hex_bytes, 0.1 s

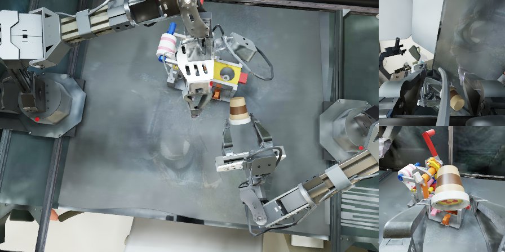R 121 672 141, -17 13 98, 98 2 17, 50. L 12 597 160, 7 80 -60, -11 61 79, 51. Camera 919, 1 98 19, 100 -1 0

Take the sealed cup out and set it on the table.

81176F7EE8388C678CD827FE7FE7FA80080080020B
